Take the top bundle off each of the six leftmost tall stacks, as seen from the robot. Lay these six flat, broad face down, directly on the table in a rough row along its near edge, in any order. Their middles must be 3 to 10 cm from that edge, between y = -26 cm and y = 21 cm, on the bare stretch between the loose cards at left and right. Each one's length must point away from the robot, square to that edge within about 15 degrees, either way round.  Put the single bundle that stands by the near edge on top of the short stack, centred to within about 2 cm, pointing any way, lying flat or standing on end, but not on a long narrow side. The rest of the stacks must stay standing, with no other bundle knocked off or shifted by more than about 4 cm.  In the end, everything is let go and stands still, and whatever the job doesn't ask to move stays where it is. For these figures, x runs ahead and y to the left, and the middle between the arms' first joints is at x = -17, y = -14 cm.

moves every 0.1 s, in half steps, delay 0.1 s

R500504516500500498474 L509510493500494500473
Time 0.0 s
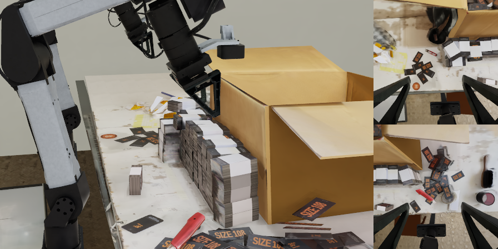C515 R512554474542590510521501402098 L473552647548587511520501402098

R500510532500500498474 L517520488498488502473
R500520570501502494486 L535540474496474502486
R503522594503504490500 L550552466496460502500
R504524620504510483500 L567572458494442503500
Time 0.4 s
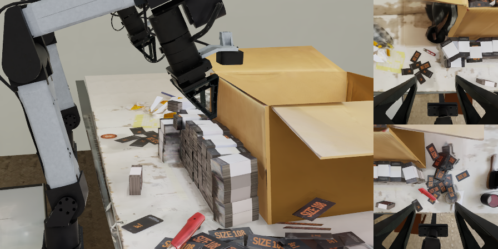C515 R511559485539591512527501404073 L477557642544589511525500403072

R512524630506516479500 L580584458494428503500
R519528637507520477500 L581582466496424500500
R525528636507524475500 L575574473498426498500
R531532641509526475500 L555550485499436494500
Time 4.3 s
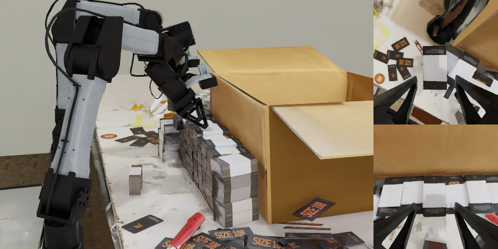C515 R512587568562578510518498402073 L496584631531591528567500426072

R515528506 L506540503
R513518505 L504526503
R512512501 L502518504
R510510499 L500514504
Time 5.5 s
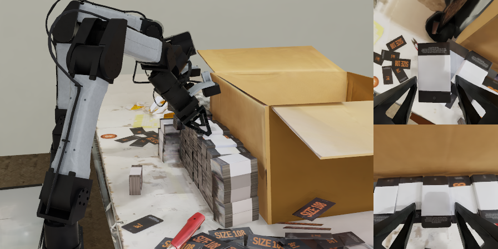C515 R514591568562577512519499402073 L497589632532591528567500426072

R498504500
hold
R498502498
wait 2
R498502498
hold
R498502498500500500460 L498498500500500500460
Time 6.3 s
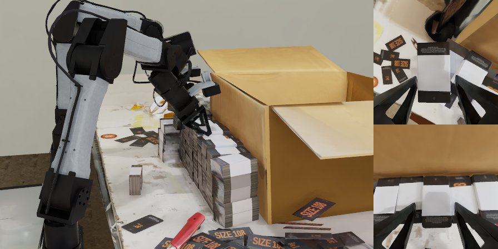C515 R514591569562577512519500402073 L497589632532591528567499426072

R498502498500500500460 L498498500500500500460
R498502496498500500474 L498498500500500500474
R498502496498500500483 L498498500500500500483
R498502496498500500483 L498498500500500498483
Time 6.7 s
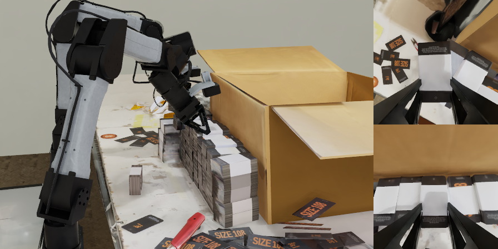C515 R514591569562577512519500402046 L497589632532591528567499426046

R498502496498500500483 L498498498500500498483
R498494496 L500484500
R500484498 L502470500
R500464496 L502454500
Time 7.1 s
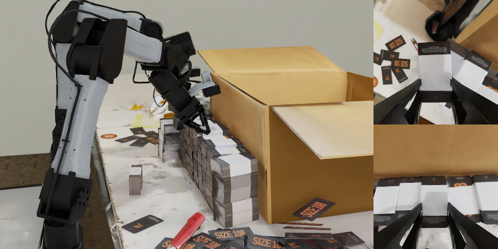C515 R514591569562577512519500402046 L497589632531591528567500426046

R500442496 L504438502
R500434500 L508448501
R505428505505500495490 L504468502
R507442507507502495490 L500486502
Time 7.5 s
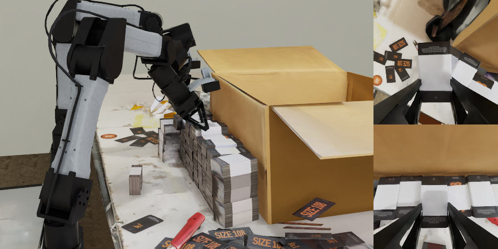C515 R513586567560579510519497402046 L497583632532591527567499426046

R507456507507502495490 L502488502
R509462511507502493490 L506486501
R510464513509502493490 L508486501
R512464515511502493490 L508490501
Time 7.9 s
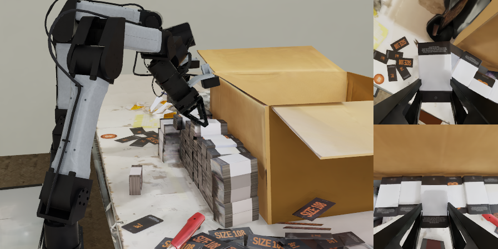C515 R513586566559580508519495402046 L497582632532591527567499426046

R512462515511502491490 L506496501
R510466513511502493490
R509474509507500493490
R509482505505502495490
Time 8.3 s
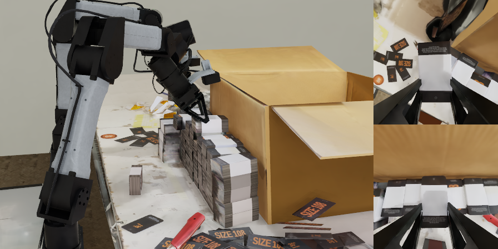C515 R514583568561579511519498402046 L497581632533591527567498426046

R506486503503500496490
R504488503
R504494500
R502494500
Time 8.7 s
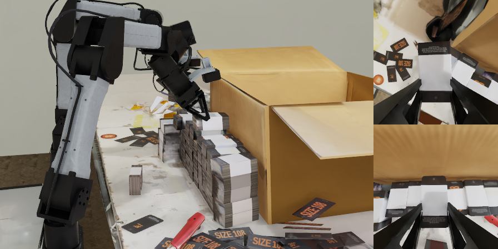C515 R514582569562578512519499402046 L497582632532591527567499426046

R502496498
R500496498
hold
hold
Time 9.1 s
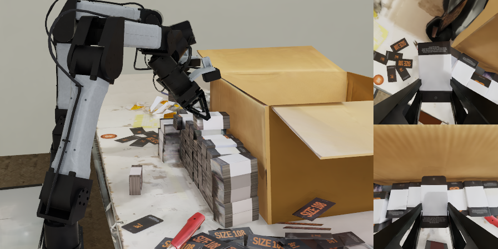C515 R514581569562577512519499402046 L497582632532591527567499426046

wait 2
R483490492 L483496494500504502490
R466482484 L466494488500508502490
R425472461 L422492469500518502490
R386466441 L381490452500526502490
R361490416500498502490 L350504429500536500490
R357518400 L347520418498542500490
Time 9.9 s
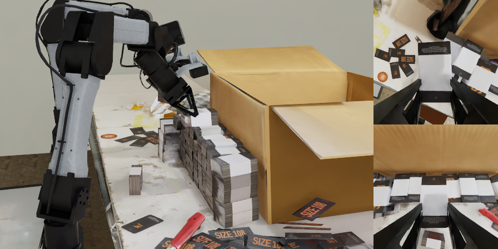C515 R500576563562577514523500403046 L484580626536590525559499419046

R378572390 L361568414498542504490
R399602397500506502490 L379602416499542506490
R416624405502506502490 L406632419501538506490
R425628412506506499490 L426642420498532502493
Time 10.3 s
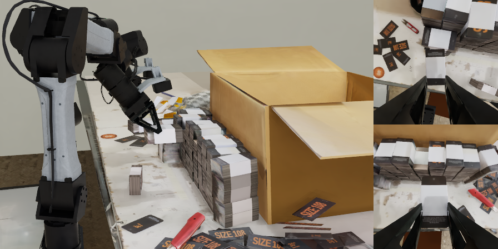C515 R480590543561578512526495404046 L462593612538591515534501406029

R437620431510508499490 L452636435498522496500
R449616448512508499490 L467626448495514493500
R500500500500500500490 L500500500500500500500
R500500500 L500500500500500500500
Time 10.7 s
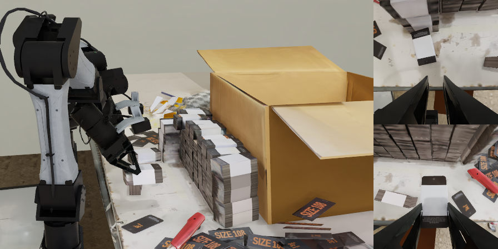C515 R471608533561579512527494404046 L454612604537592512521504402029

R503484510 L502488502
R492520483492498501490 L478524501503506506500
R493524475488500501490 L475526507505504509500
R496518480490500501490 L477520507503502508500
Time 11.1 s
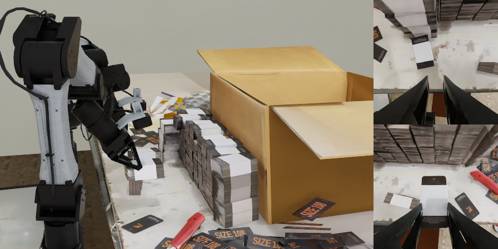C515 R473604536561577515526498404046 L457608603540591511523501403029

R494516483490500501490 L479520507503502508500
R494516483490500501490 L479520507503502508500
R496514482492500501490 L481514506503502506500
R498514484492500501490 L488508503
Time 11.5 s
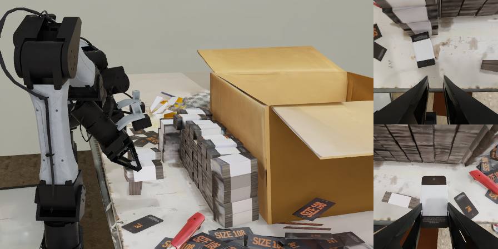C515 R472605535561578514527496404046 L456610604539592512522503403029

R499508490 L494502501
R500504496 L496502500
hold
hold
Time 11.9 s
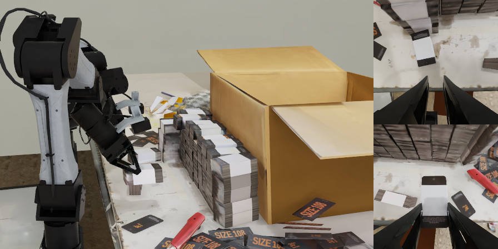C515 R472605533561578513527494404046 L455610604538592512522503402029

hold
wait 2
R494518497506504501490 L509500509498494500540
R489534493512508501490 L521502520498488498540
R487560493512508501490 L539504538495478495524
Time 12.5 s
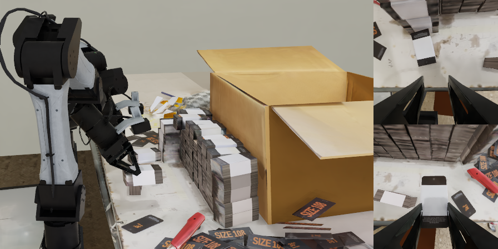C515 R471608532561578512526495404046 L455610605538592512524503403067

R492572501512508499490 L555506552495470493500
R499564512512506499490 L556508546497474490500
R502552518512504499490 L552506534497480490500
R503522522514502496490 L538502514497492490500
